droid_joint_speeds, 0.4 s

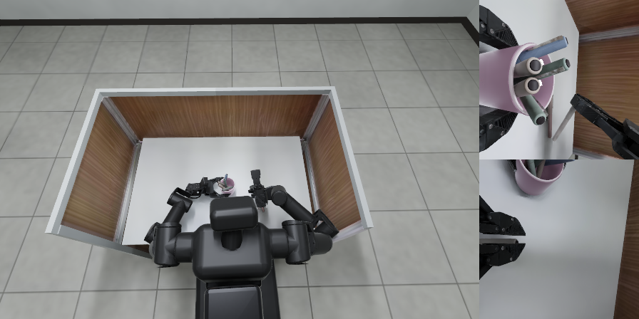R joints -11 -39 34 -128 -97 49 -78, 378 -129 105, 52 4 -85, 13 -99 3, 14. L joints -11 25 -29 -71 10 -13 -58, 403 25 38, 16 -94 -31, -99 -17 0, 88. Camera -116 -19 1400, 46 -1 -89, -2 -100 0

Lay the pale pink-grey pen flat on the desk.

[-0.61, -0.05, 0.13, 1.20, -0.78, 0.76, 0.29, 1.00, 0.00, 0.00, 0.00, 0.00, 0.00, 0.00, 0.00, 0.26]
